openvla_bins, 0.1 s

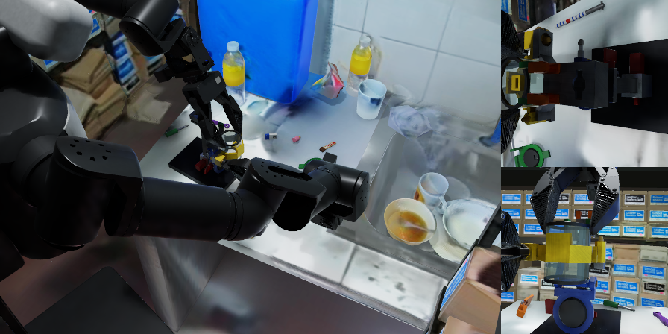R -41 -2 1244, -88 -36 31, 2 63 77, 7. L -46 -67 1261, 41 80 45, 60 -60 53, 52. Camera 1068, 0 -65 -76

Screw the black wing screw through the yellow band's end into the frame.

128 128 128 128 128 128 54 128 127 129 129 128 128 29
